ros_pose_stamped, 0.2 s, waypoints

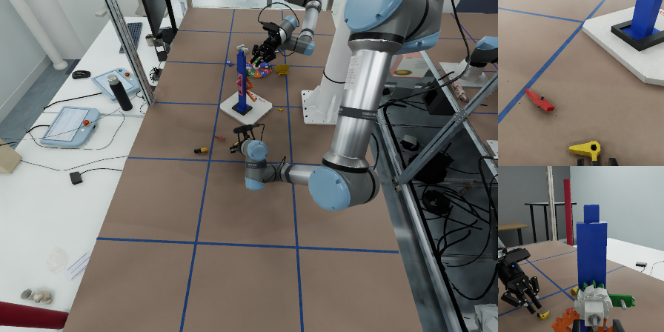R 396 -47 250, 59 76 -27, 79 -62 -3, 34. L 455 321 34, 27 -65 -71, -92 -38 0, 26. Camera 383 1114 1006, 2 -57 -82, -100 -4 0
right_pose: {position: {x: 0.3957, y: -0.0467, z: 0.2498}, orientation: {x: -0.718, y: -0.342, z: -0.540, w: 0.275}}
right_gripper: {position: 0.0340}
left_pose: {position: {x: 0.4546, y: 0.3208, z: 0.0344}, orientation: {x: 0.767, y: -0.515, z: 0.318, w: 0.212}}
left_gripper: {position: 0.0257}

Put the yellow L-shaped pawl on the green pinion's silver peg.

right_pose: {position: {x: 0.3957, y: -0.0472, z: 0.2505}, orientation: {x: -0.717, y: -0.341, z: -0.542, w: 0.276}}
right_gripper: {position: 0.0336}
left_pose: {position: {x: 0.4590, y: 0.3089, z: 0.0224}, orientation: {x: 0.766, y: -0.516, z: 0.320, w: 0.212}}
left_gripper: {position: 0.0263}
